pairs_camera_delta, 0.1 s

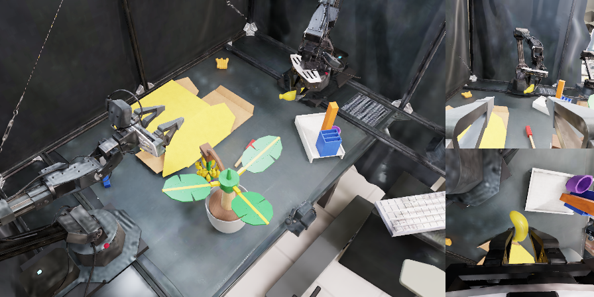R 244 -182 1172, -7 68 73, 26 72 -64, 27. L -129 -84 859, 68 -58 45, 73 47 -51, 63. Camera 918, 0 -63 -78

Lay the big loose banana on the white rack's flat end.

R: position x=+35 y=+14 z=-10 rotation rx=-0.6 ry=-5.0 rz=-5.6 grip=-27 | L: position x=+0 y=+0 z=+0 rotation rx=+0.0 ry=+0.1 rz=+0.0
